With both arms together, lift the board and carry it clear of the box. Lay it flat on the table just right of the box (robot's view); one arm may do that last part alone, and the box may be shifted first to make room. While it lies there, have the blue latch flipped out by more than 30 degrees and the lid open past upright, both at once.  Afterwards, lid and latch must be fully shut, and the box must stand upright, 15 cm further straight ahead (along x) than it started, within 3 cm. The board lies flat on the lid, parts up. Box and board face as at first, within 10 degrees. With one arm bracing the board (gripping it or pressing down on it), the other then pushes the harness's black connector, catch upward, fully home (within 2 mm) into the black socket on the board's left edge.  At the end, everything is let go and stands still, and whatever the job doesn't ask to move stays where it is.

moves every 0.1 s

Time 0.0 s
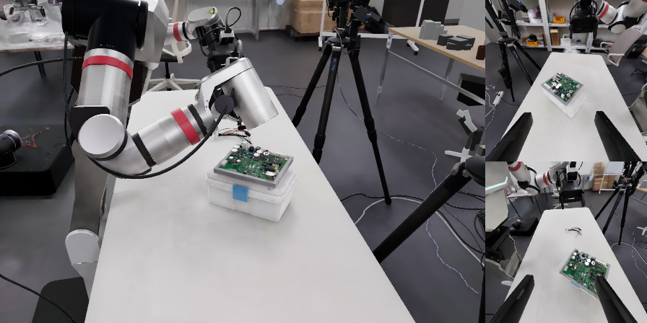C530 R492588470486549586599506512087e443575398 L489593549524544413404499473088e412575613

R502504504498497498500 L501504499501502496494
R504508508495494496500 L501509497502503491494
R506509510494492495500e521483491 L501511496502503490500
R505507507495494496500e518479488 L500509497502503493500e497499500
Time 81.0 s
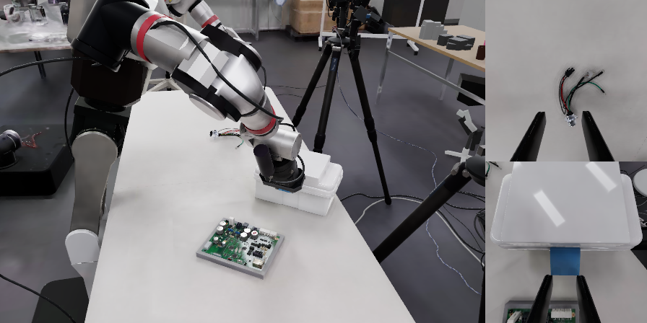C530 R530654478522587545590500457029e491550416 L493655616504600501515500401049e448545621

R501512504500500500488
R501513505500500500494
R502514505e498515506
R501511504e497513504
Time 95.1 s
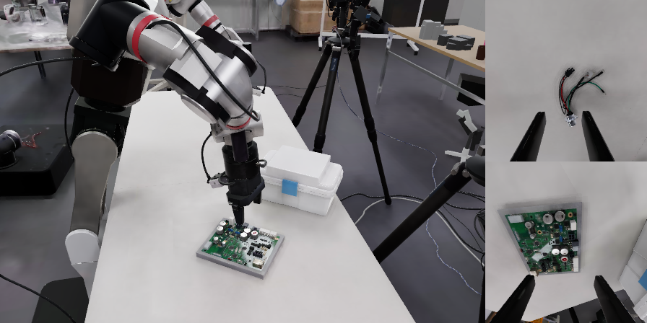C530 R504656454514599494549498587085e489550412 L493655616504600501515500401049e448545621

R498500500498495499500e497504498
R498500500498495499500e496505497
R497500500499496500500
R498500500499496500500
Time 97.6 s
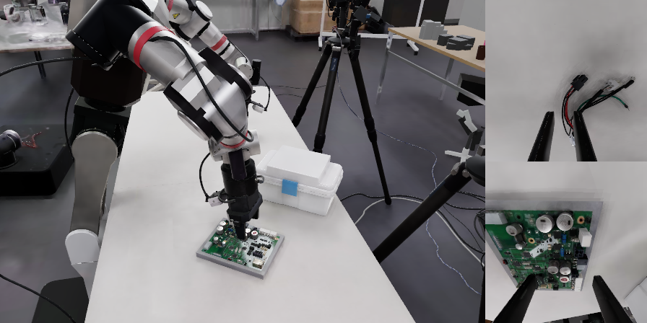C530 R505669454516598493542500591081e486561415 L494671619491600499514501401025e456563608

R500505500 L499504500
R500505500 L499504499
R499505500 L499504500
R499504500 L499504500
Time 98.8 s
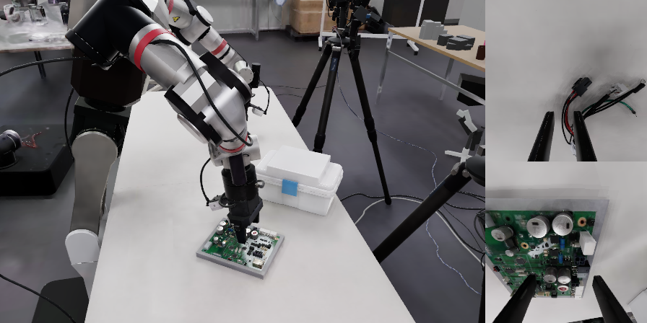C530 R505673454516598493542500591081e486563417 L493675619491600499514501401025e457567605

R499504499 L500503500
R499504500 L499503500
R499504500 L499503499
R499503500 L499502500
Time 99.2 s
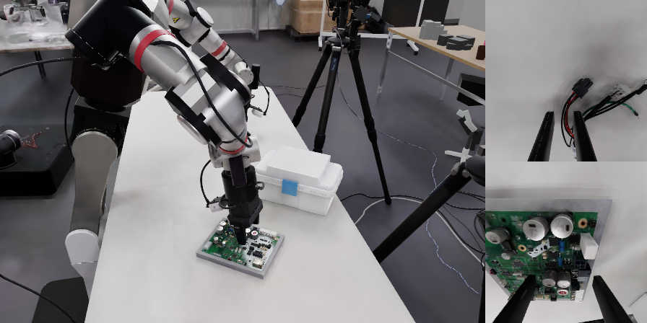C530 R505674454516598493542500591081e486564417 L493676619490600499514501401025e457568604

R499501499500500500460 L500501500500500501475
R499501499500500500460 L500501500500500501475e500504496
R499501499500500500473 L501500499499500500488
R499501499500500500481 L499501500499500500492
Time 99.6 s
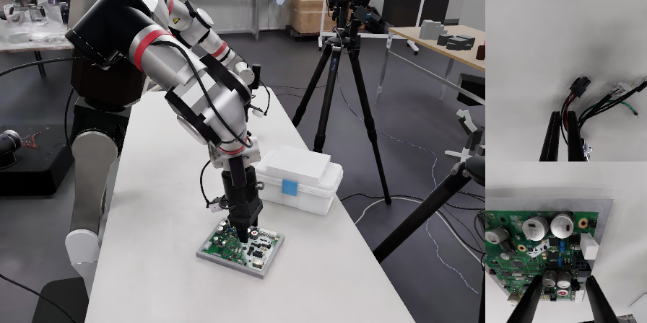C530 R505674454516598493541500591060e486564417 L493676619490600499514500401008e457569603

R499501499500500500481 L499501500500500500492
R499501499500500500481 L499501500500500500492
hold
hold
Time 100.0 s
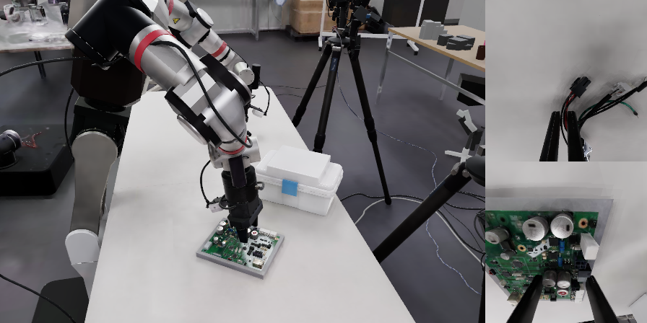C530 R505674454516598493541500591060e486564417 L493676619490600499514500401008e457568603

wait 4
R499495499 L495500496500500503492
R499489499 L491499493500500505492
R500485499 L488499490499501506492
R503488501 L491500493499501504492
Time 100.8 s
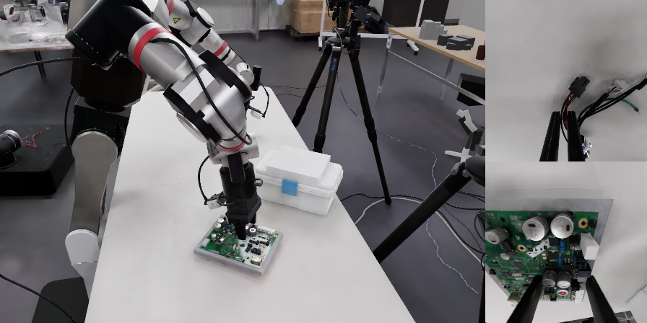C530 R504671454516598493541500591060e486562416 L491676616485599498514501401008e457568604

R503488501 L493500494499500504493
R503486500 L492499493499500504493
R503484500 L492499491499500504493
R503484501 L492499492499501505493
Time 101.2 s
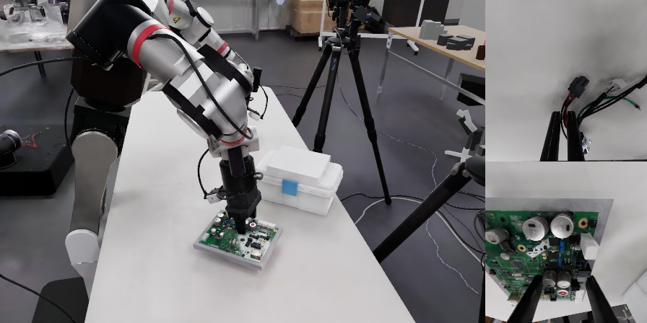C530 R504666454516598493541500591060e487558414 L488675614480598498515501401007e457568604

R503486501 L493499494499501504493
R503486501 L494500494499501503493
R503485501 L494500494499500503493
R503483501 L494500494499500503494
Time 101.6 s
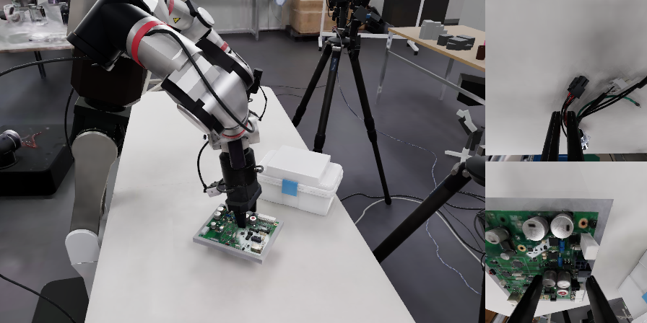C530 R504660454516598493541500591060e487555412 L485675612476597497515500401007e458568603

R503483500 L495499493499500503494
R503484500 L494499493499501503494
R503484501 L495499493499501503494
R503487501 L496500496
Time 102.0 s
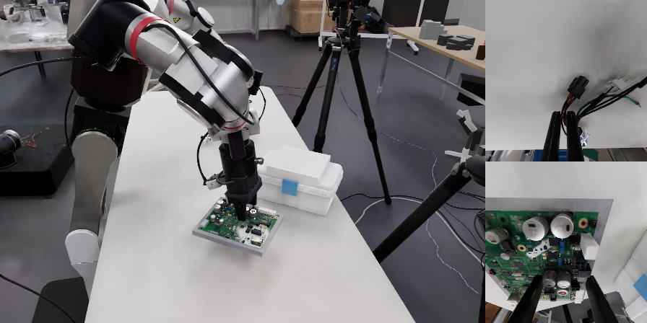C530 R504654454516598493541500591060e487551410 L483675610473596496514500401006e458568603

R503487501 L497500495500500503494
R502485500e497495494 L495499494499500503494
R503484501e497494494 L495499493499501503494
R501485500 L494499494499500503494
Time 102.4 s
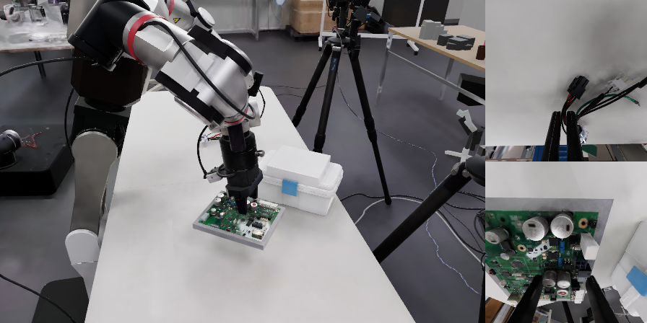C530 R504649454516598493541500591060e486548408 L481674608469595496514500401006e458568603

R501484500 L495499495499500503494
R503483501 L495499494499500503494
R503487501 L497500495
R502487501 L497500495499501503495
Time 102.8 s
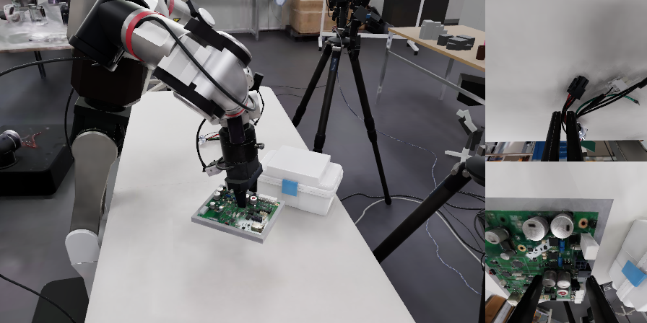C530 R504644454516599493541500591060e486545407 L479674607466594495515500401006e458568603

R502485501 L496499494499501503495
R503484500 L495499493499500503495
R503484500 L495499493499500503495
R503484501 L496499494499500503495
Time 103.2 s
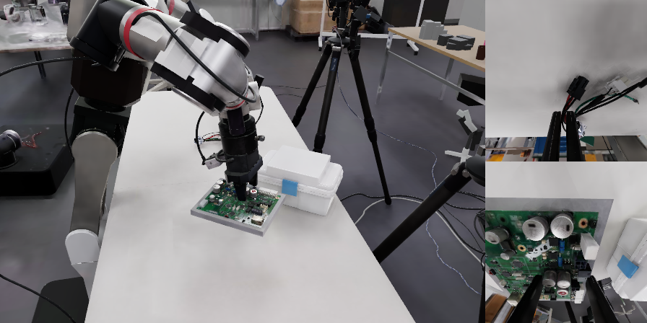C530 R504639454516598493541500591060e486542406 L477674605462592495515500401005e459568602

R503483501 L496499494499500503495
R503487501 L497499495
R502493500 L494499493499501503495
R501497500 L491498490499501505495
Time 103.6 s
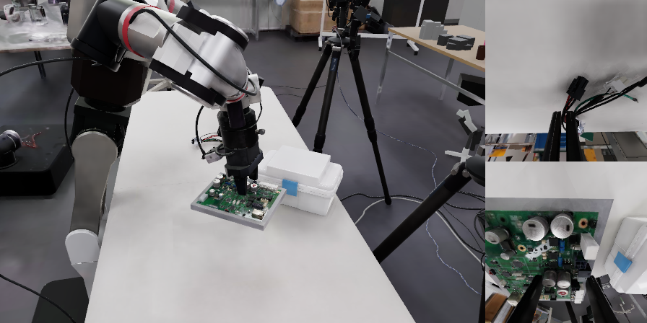C530 R504634454516598493541500591060e486539405 L475673602458590494515500401005e459569601

R502498500 L490498489499500506496
R502498501 L495499492499500504496
R502498501 L500494497
L501488499
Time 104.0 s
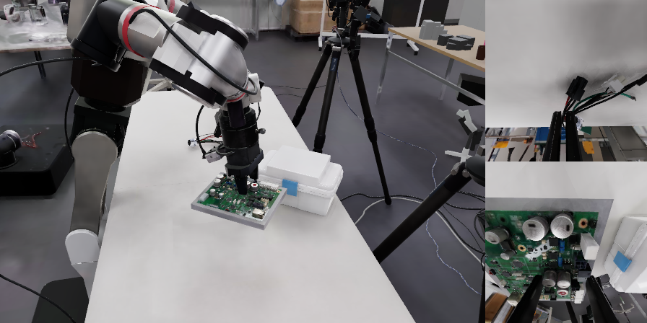C530 R504634454516598493541500591060e486539405 L472672600453588493515500401004e459569601

L502484501
L502489501
L502490498e494495509
L502487497
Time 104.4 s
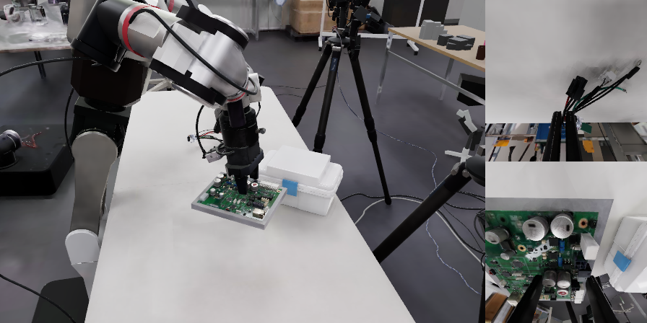C530 R504634454516598493541500591060e486539405 L472667599453588494515500401004e458565605

L502485496
L501485497
L503488498
L503489497
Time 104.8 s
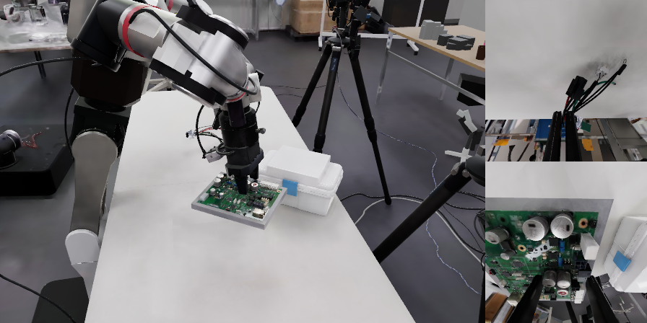C530 R504634454516598493541500591060e486539405 L471662598453588493515500401004e457561609

L502487495
L502485495
L503486495
L503487495
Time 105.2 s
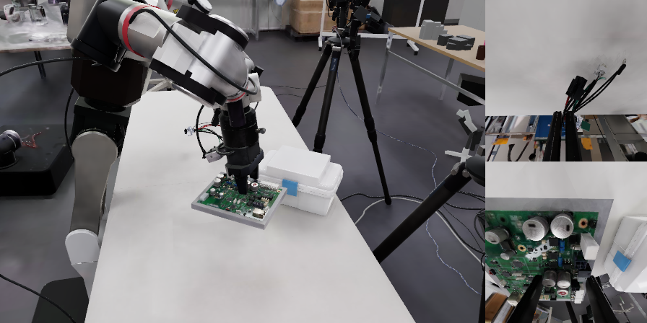C530 R504634454516598493541500591060e486539405 L470657595453588493515500401004e456557612

L503488495
L503488497
L503489497
L504491497
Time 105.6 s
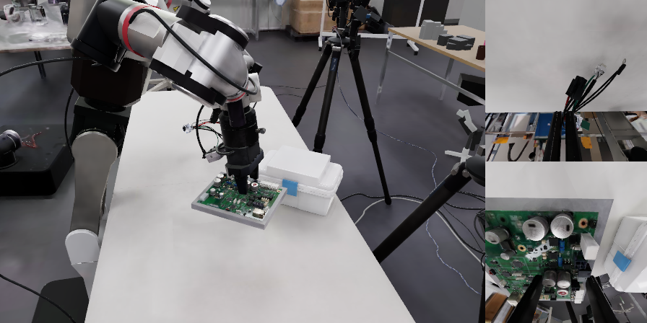C530 R504634454516598493541500591060e486539405 L469654593453588493515500401004e455555614

L504492497
L505492499
L505492499
L505493499
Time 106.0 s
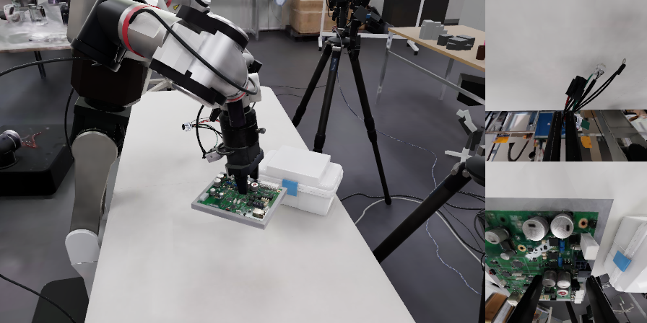C530 R504634454516598493541500591060e486539405 L469651591453588493515500401004e455553614

L504494499
L505494499
L505494499
L505494500
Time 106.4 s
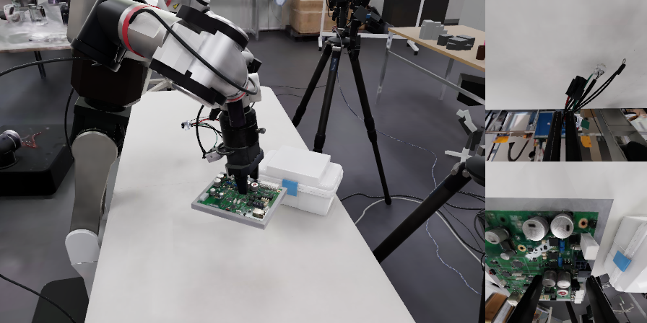C530 R504634454516598493541500591060e486539405 L469649590453588493515500401004e455552615

L505495500
L505496500
L505496500
L505496501
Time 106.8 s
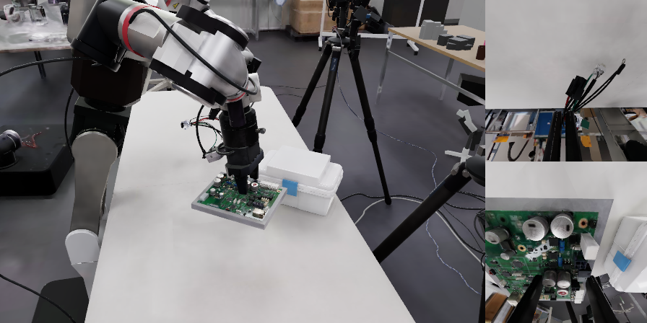C530 R504634454516598493541500591060e486539405 L468648590453588493515500401004e455551615

L505496501
L505496500
L506495500
L506495500
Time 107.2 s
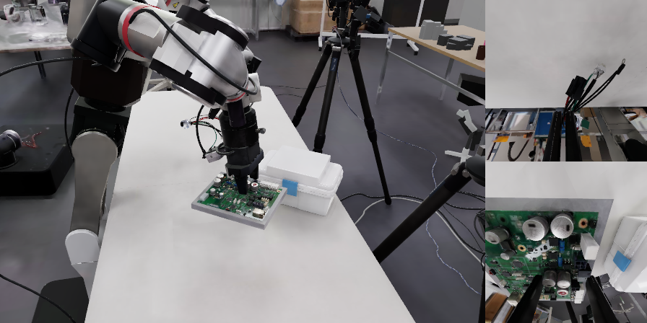C530 R504634454516598493541500591060e486539405 L468647589453588493515500401004e455551616

L505496501
L505496500
L505496500
L505496500
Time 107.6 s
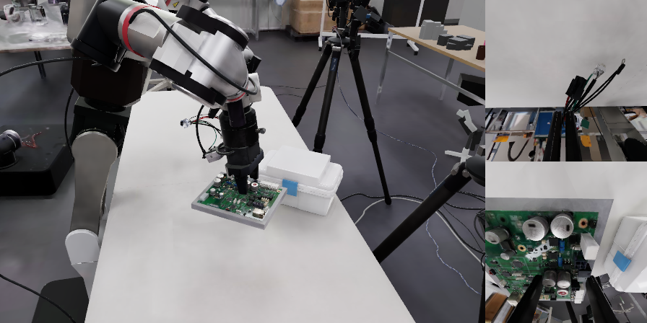C530 R504634454516598493541500591060e486539405 L468646589453588493515500401004e454550616

L505497501
L506498502
L506498502
L506498502
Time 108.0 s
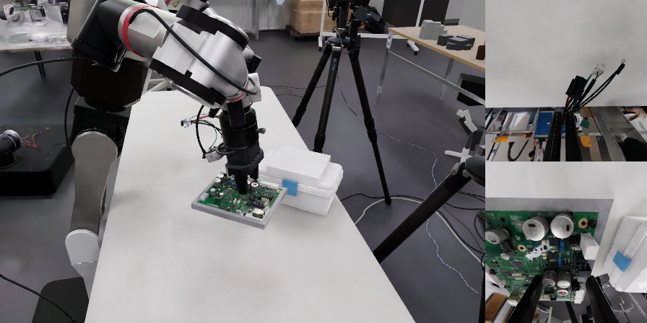C530 R504634454516598493541500591060e486539405 L469646589453588493515500401004e454550616

L504499501
L502500501
hold
hold
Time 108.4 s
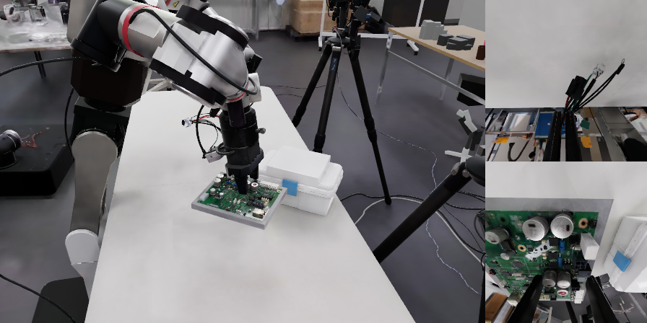C530 R504634454516598493541500591060e486539405 L470646589454588493515500401004e454550616

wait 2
R503500505 L502499499500502498497
R506500510 L505499499500503497497
R508500514 L506498499500503496497
R508501513 L507498499500503496497
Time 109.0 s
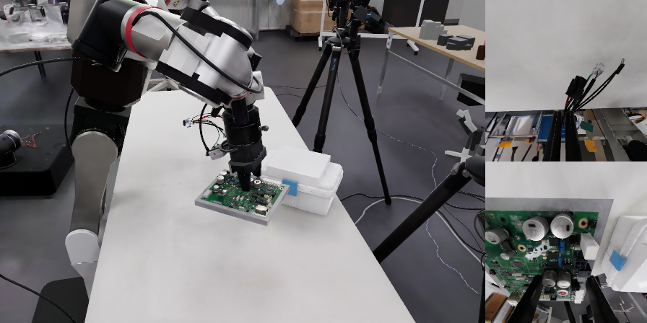C530 R507634458516598493542500591060e488540408 L471645589457590495510500401004e454549616

R508501513 L507498499500503496497
R508500513500499500490 L507498499499503496497
R508500513 L506498499499503497497
R506500510 L505499500500502497497
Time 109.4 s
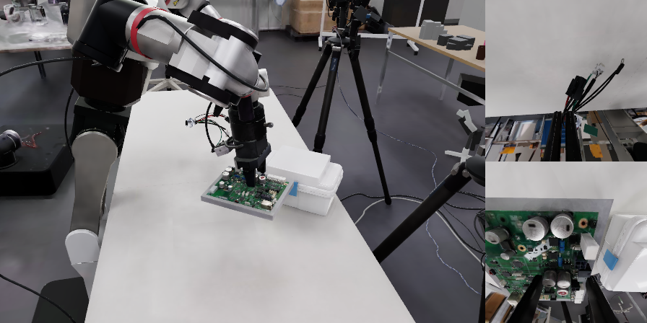C530 R510634462516598493541500591060e491542412 L473645589461592496506499400003e454548616

R506500510 L505499499500503497497
R507500512500499500490 L506498499500503497497
R508500514 L507498499500503496497
R508501513500498500490 L507498500500503496497
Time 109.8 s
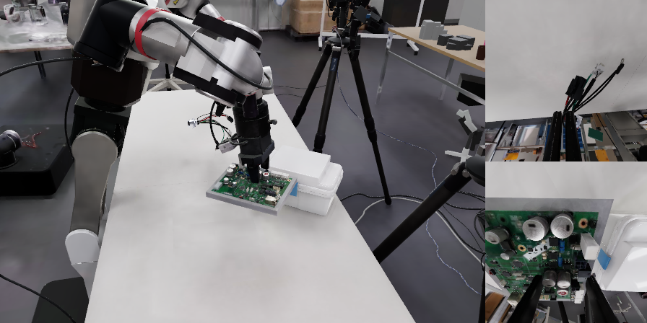C530 R512634466516598493541500591060e493543415 L475644588464593498502499400003e454547617

R508500513 L506498499499503496497
R508500514 L506498499499503496497
R508500514 L506498499500503496497
R506500510 L505498499500503497497
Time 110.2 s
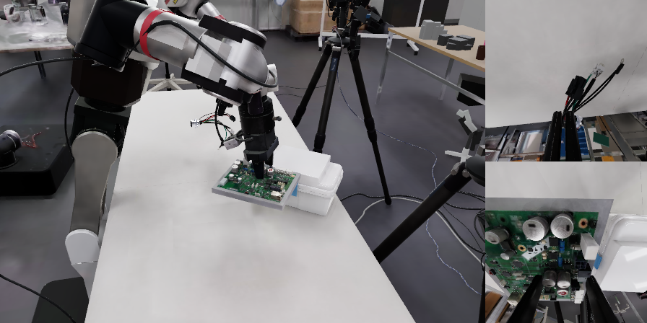C530 R516634472516598493540500592060e495544420 L478644588469595499496498400003e454546617

R506500510 L505498499500502497497
R507500512501499501490 L506498500500503497497
R508500514 L507498499499503497497
R508500513e507497514 L507498499499503496497
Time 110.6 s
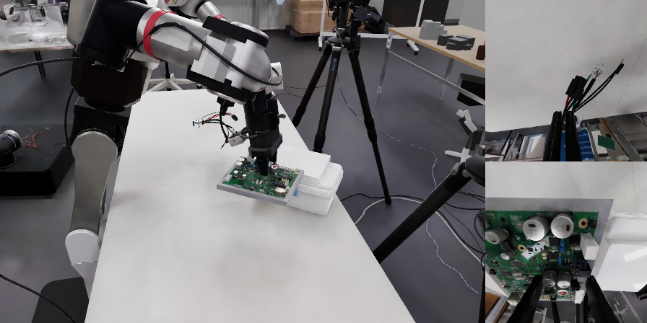C530 R519634476516599494539499592060e497545423 L480643587473596500492498400003e454546617

R507500514500499500490e507497515 L507498500500503496497
R508500513 L506498499500503496497
R507501513 L507498499500503496497
R506500510 L505498499500502497497
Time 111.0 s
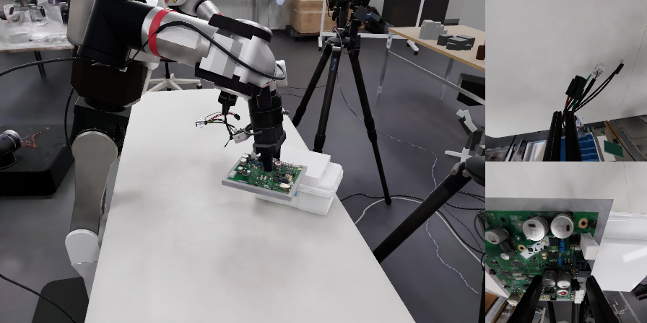C530 R522634481516599494539500592060e499545429 L482643587478598501487498401003e454545618

R506500511500499500490 L505498499499502497497
R507500512 L506498499499503497497
R508500514501498499490 L506498499500504496497
R508500513 L507498499500503496497
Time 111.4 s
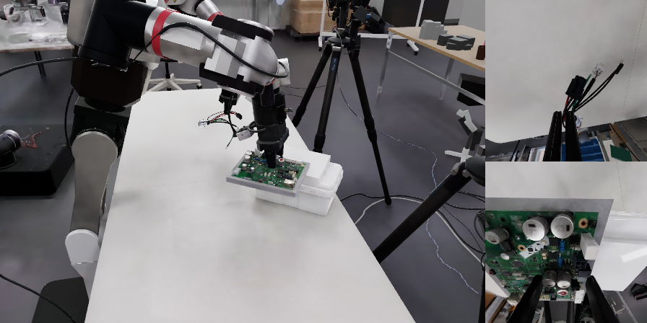C530 R524634485516599494537499593060e500546433 L484642587482598502483499401003e454544618

R508500514 L506498499500503497497
R508500515 L506498499500503496497
R508500514 L506497499499503496497
R506500510e503496512 L505498500499502497497
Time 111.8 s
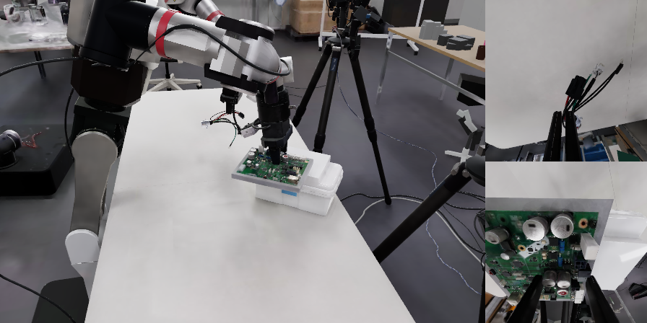C530 R528634491516598495537499593060e501547438 L487641586487599502479499402003e453543618

R506499510e503495512 L505498500500502497497
R507500511500499500490 L505498499500503497497
R507500514 L506498499500503497497
R507500514 L507498499499504496497
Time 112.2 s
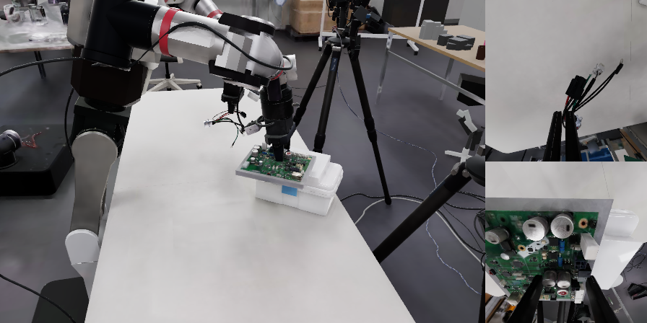C530 R530634495516599495536499593060e502546443 L489641586491600502474500403003e453543619

R508500514500499500490 L507498498499504496497
R508500513 L506498499500503496497
R508500514 L505498499500503497497
R506500511500499500490 L504498499500502498497
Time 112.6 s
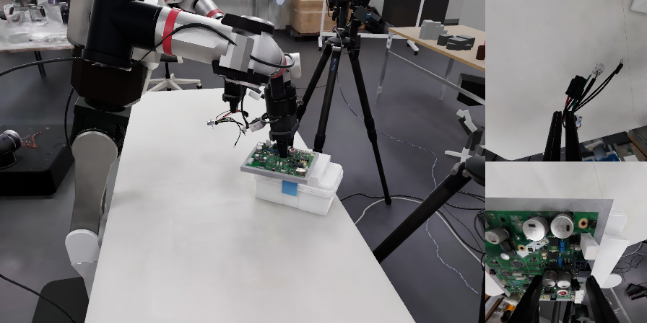C530 R533634500516599495536499593060e502547448 L491640586496600502470501405003e453542619

R506500510 L505498499499502497497
R507500512 L506498499499503496497
R507499514501499500490 L506498500500503496497
R507499514 L505498499500503497497
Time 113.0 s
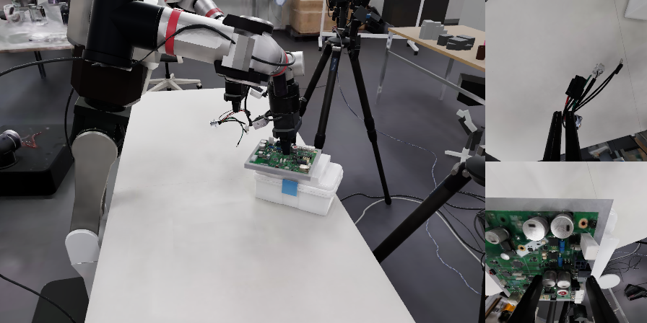C530 R536634504516599495535499594060e502548453 L493640585501600502466502406003e452542619

R508500514 L506498499499503497497
R508500515 L506498499499504496497
R508500514500499500490 L506498499500503496497
R506499510 L503499499500502497497
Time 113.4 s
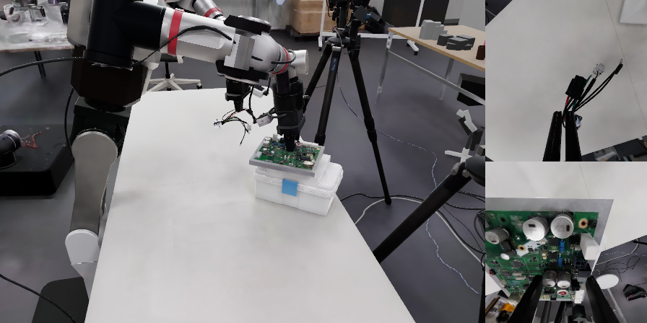C530 R539634509516599495534499594060e502549460 L496639585506600502461504408003e452541620

R506500510 L505499499499503497497
R507501512500499500490 L506498499499503497497
R507501515 L507498499500503496497
R507500514 L506498499500504496497
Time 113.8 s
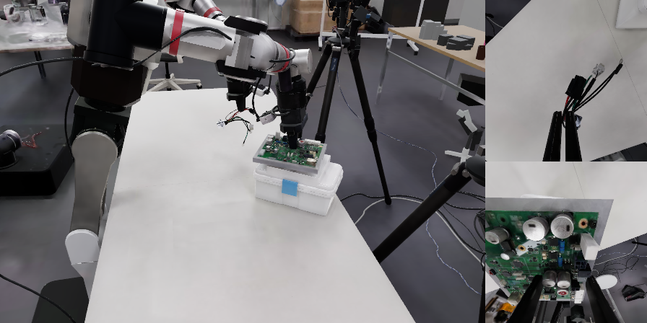C530 R542634514516599495533499594060e500550466 L498638584511599501457505410003e451541620

R507500512501499499490 L505498499500503496497
R506501511 L505498500500503497497
R506501510 L504499499499503497497
R504500508 L503499499
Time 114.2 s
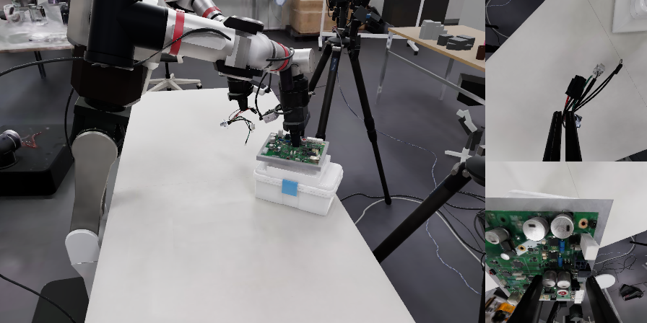C530 R545635517516599496533498595060e498551471 L500638584515599500453507412003e451541620

R502503504 L504498499500502497497
R501506502 L507498499500504496497
R500508502 L507498499499504496497
R500507501 L506498499499504496497
